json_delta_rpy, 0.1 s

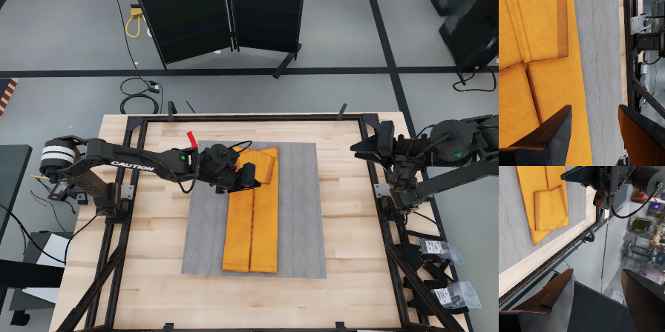R 35 -235 364, 29 80 -53, 2 55 84, 33. L 30 4 153, -4 -81 -59, -13 -58 80, 33. Camera -258 13 926, 42 0 -91, -1 -100 -1

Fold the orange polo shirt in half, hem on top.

{"left": {"position": {"x": -10.6, "y": 5.1, "z": 5.6}, "rotation": {"roll": 0.5, "pitch": -2.8, "yaw": -2.9}, "grip": 0.42}}
